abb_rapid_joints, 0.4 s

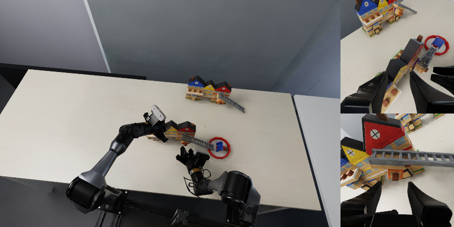R joints 79 110 -27 58 -61 28, 253 -29 88, 89 30 -34, 4 -81 -58, 45. L joints -24 74 -57 -42 36 53, 315 92 224, 52 -55 -65, -73 -68 -2, 36. Camera -120 43 1056, 51 3 -86, 10 -99 3
T_ROB_R: MoveAbsJ [79.5,109.6,-27.5,58.4,-60.9,28.2], vmax, fine, tool0;
T_ROB_R: g_MoveTo 45.2;
T_ROB_L: MoveAbsJ [-24.3,73.8,-56.6,-41.6,36.1,52.9], vmax, fine, tool0;
T_ROB_L: g_MoveTo 36.2;

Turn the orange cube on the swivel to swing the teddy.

T_ROB_R: MoveAbsJ [93.7,94.4,-22.9,78.8,-61.1,15.0], vmax, fine, tool0;
T_ROB_R: g_MoveTo 45.1;
T_ROB_L: g_MoveTo 35.7;
